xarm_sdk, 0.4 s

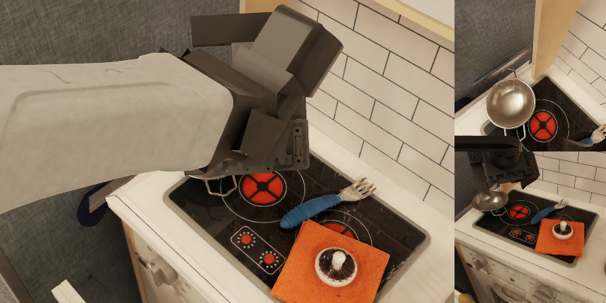R 365 85 99, 48 52 -71, 75 -66 2, 74. Camera 73 -182 597, 45 45 -78, 71 -71 0
arm.set_servo_cartesian([365.1, 84.8, 99.3, 178.4, -44.8, 49.5])
arm.set_gripper_position(850)

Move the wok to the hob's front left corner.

arm.set_servo_cartesian([354.7, 95.1, 66.8, 181.2, -43.1, 55.7])
